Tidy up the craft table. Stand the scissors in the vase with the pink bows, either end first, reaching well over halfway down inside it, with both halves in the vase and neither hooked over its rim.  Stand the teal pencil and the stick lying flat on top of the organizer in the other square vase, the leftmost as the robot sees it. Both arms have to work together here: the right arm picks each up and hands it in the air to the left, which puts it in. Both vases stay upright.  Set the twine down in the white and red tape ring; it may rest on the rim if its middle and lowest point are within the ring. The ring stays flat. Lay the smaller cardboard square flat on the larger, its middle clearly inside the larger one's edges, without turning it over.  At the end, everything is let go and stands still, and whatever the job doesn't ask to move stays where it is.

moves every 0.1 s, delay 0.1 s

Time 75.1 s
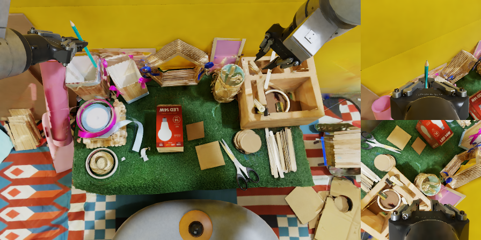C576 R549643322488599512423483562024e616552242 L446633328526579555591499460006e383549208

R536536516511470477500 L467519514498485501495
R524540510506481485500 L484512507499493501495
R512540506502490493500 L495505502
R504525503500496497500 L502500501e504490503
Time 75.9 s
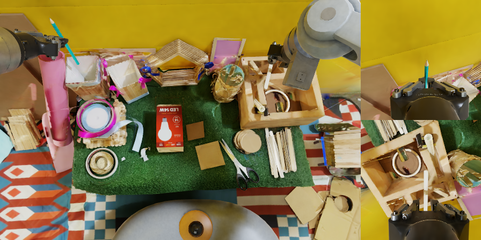C576 R563661330510596526405502530024e613557245 L434639333514581557597500476006e385547211

R497499499 L502499500
R497500499 L502500500
R497499499
R497499499
R497500499
R497499499
R497499499
R498500499
R498505500 L501516500
R497511502 L500532500
R497514503 L498549498
R498515503 L497554498
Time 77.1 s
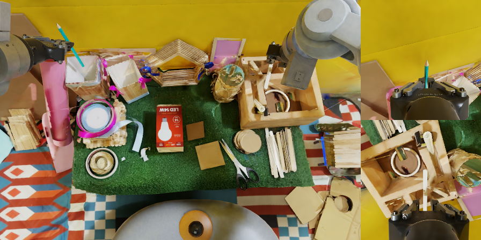C576 R563664331510596526405501530024e612558245 L436646334515580558597500475006e386549213

R499512502 L498553498
R499510500 L498551498
R498508500 L497539499
R498507500 L497528498e502516505
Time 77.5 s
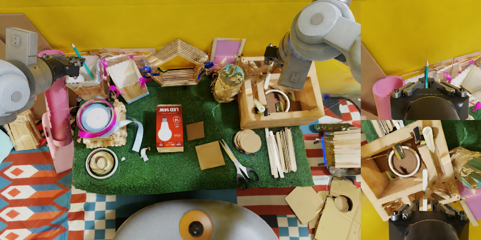C576 R563668333510596526405501531024e611560247 L436666333515581557597500475006e388555219

R498504499 L497513500e499511501
R498502498 L499504500
R498501499 L497499502
R498501499 L497499501
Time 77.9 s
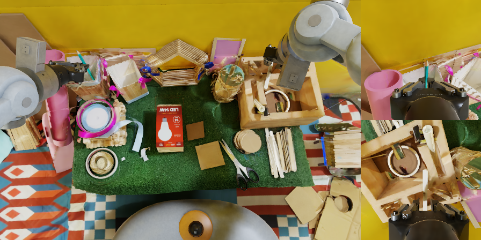C576 R563669333510596526405501531024e611561247 L436671333515581557597499475006e389559220

R498501498 L497499501
R497501498 L498499501
R497501498 L498499500
R497500498 L497500500
R497500498 L497500501
R497501498 L498500501
R497501498 L498500500
R497500498 L498499500
R497500498
R497500498 L498499501
R498501499500499500475 L498500500500500500514
R498501499500499500475 L498500500500500500511
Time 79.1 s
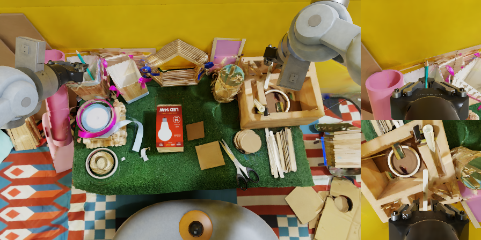C576 R563669333510596526405502530015e610561247 L436671333515581557597500475007e388559219

R498501499499499500485 L496490493500500500508
R498500498499499501492 L494480486
R498500499500499501492 L493467479
R498500499500500500492 L494461473
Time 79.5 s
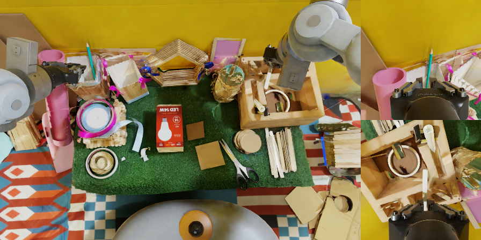C576 R563669333510596526404501530008e610561247 L434666329515581557597499475016e386557215

R498501498 L495463476
R498501498 L497470480
R498501498 L499484489
R499500499 L500494497
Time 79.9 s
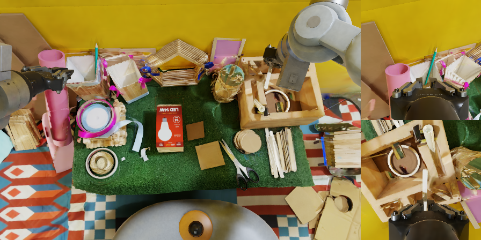C576 R563669333510596527405502530008e611561247 L432654321515581557597499475016e380554203

R499500499
hold
hold
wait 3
R496486495 L509494497500501500519
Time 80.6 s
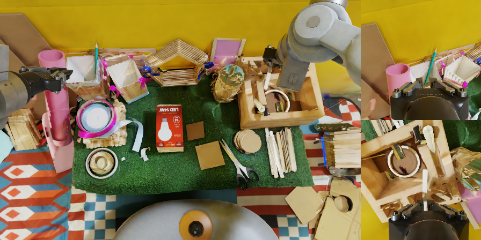C576 R563669333510596526405502530008e611561247 L432653320515581557597499475016e380554202

R494471490499500501492 L518489494499502501519
R480460489496509512492 L527483491499503500514
R469457489493517521492 L531480491499504500500
R463461491492522526492 L534479490498505501500
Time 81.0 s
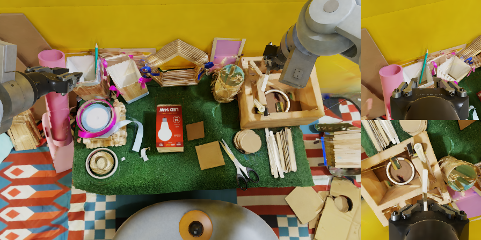C576 R557659327501598519408494538008e613558245 L438649317516582555596500473034e380552203

R460467492491525528492e516515489 L537477490498505501500
R458476490490526529492e517523488 L538476490499505501500
R455483486489526530492 L538476489499505501500e510478511
R454487484488525530492 L538477488498505501500e512474512
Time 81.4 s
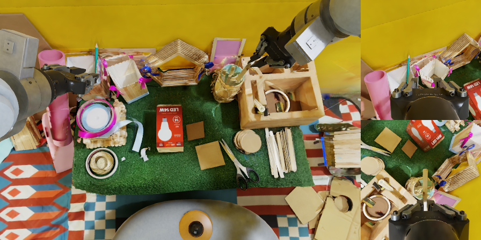C576 R539647322466594511436469570008e620562240 L452641312518584551595500467034e382548206

R454488484489524529492 L535477489498505501500
R454490484489525529492 L534478489498505501500
R453490481488524529492e517540476 L535477489498505501500
R453493480488524530492e514546474 L537476489499506501500e519470512
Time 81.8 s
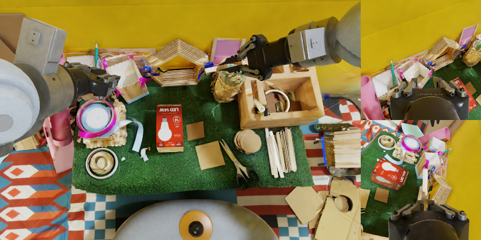C576 R520640317434573516482464592008e626573233 L466632307520586547592500462034e387539211

R451494479488524530492 L537476490499505501500e521466511
R453502477488523529492 L535479490498505501500
R452506477488523529492 L534480490498505501500
R460512478489519525492 L531488495499504501500e524475512
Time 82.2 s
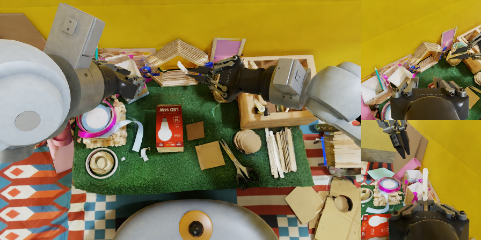C576 R501637312417544535530481594008e629590224 L481624302522588542589499455034e395529215

R464513480490516521492e487549482 L528495500500503501500e527475513
R481508489494509511492e490532488 L518511506
R492504493498502504492 L512521512
R502499502 L508525511
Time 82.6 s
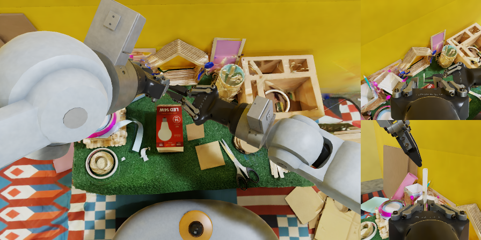C576 R489641306416528546548501588008e626604219 L491623303523588542588500452034e404522221

R502499502 L506523509e517498515
L503513506e512494508
L498505503
L499499503
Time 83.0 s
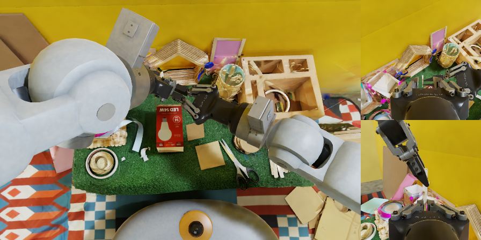C576 R490641306416528546548501587008e626605218 L493631305523589541588500452034e409522226

L500499502
hold
hold
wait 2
L498500502500501500466
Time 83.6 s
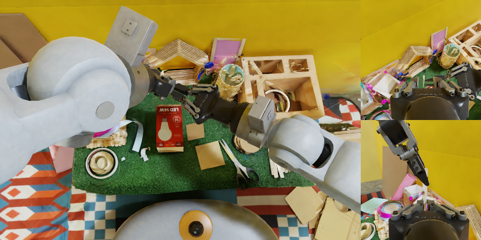C576 R490640307416528547549500587008e626605218 L493631305523588541588500452034e409522226

L496500502499501500466
L496500502499500500476e503494498
L498500501500499500495e504494499
hold
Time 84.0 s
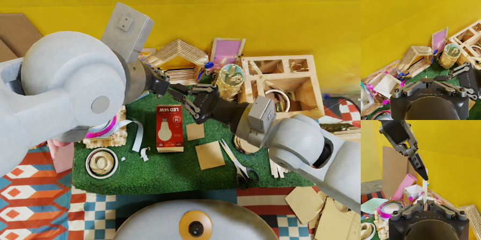C576 R490640307416528547549500587008e626605218 L492631306523589540587499451001e409521226

hold
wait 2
R500501500500500500540
R500501500500500500540
R500501500500500500540
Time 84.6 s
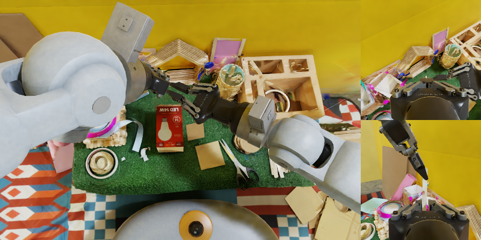C576 R490640307416528547549500587024e626605218 L492631306523588541588500452001e409520225

R499500499500500500539 Le510487498
R514495491500499500526 L488499494e502486489
R528491483500499499515 L474497489500499501500
R533509480498491489500 L457495501500495501500
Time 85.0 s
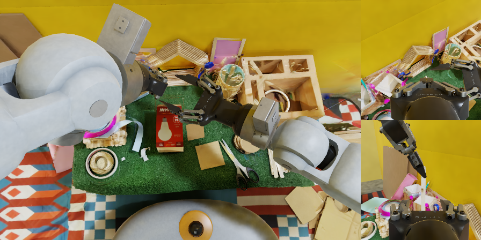C576 R494640305416528546548500588070e628603217 L490630305522588541588500452001e410517223

R527526478496482480500 L448493516501493501500
R523536489497480475500 L442493526501492501500
R518540495497479474500e486489529 L441495527501492501500
R512542494496478474500e477492537 L441502527502491501500
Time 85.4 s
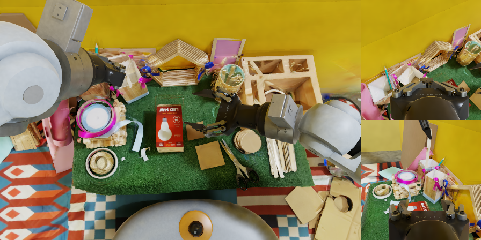C576 R504653295420555523524494597072e632594218 L469628311517589543591502459001e402519216

R511541495496479475500 L441508527501491500500e494503495
R512545494496479474500 L442515525500492500500e498503500
R513548494496478474500 L440518526501492502500
R508545497498485482500 L451517521501493501500
